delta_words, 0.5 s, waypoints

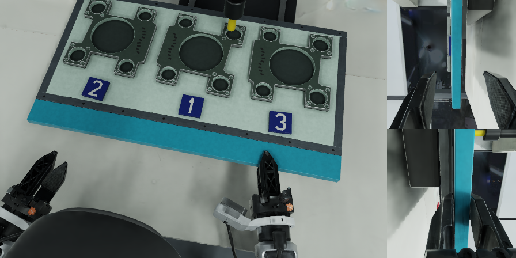R 118 569 191, -2 1 100, 0 -100 1, 14. L -223 569 185, 47 1 88, -1 100 -1, 46. Camera 682, 0 92 40, 100 0 0

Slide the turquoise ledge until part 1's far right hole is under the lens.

R left 6 up 1 away 1 ccw 2 close 11 L right 0 tipaway 0 close 1
